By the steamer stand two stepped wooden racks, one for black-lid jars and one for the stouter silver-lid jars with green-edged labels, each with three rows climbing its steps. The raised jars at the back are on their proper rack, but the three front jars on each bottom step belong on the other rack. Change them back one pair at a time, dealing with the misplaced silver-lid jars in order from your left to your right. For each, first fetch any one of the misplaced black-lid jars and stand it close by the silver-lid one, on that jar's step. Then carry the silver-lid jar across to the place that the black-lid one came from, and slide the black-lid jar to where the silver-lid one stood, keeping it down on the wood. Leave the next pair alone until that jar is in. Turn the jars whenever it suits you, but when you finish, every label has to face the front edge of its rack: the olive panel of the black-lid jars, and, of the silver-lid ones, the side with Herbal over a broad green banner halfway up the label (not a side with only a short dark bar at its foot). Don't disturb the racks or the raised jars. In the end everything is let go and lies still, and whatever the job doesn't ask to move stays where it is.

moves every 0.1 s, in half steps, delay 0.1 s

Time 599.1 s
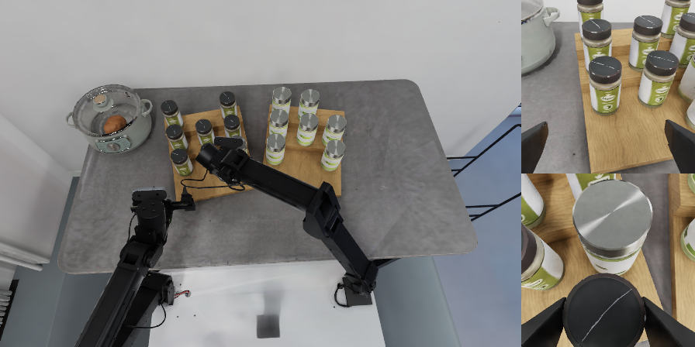C563 R481715368501581559600504494056 L436698339496545589600500505088

R508512502505504490528
R510512503505504490523
R512512501505504490505
R516512503505504490500
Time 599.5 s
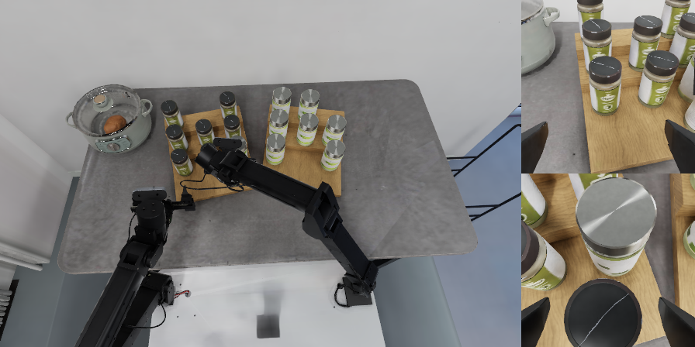C563 R480715368500580560600505493083 L436698339496545589600500505088

R518514503503504488500
R518512503503502488500
R518510503503502488500
R512510503500502492500
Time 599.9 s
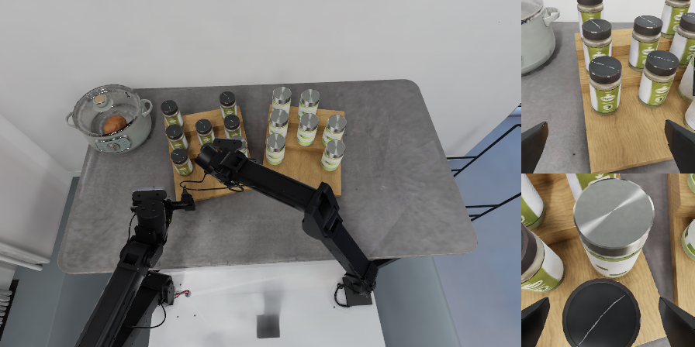C563 R481715368503579561600503492083 L436698339496545589600500505088

R508510500500502494500
R506506500
hold
hold
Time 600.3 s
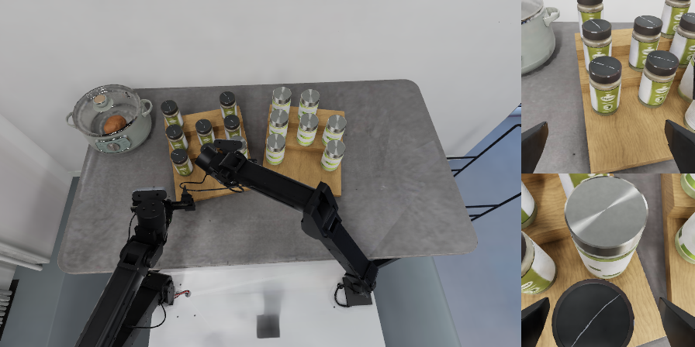C563 R482716369505579561600500492083 L436698339496545589600500505088

hold
R498490500
R496478500
R496462498500496500500
R498454492500490500500
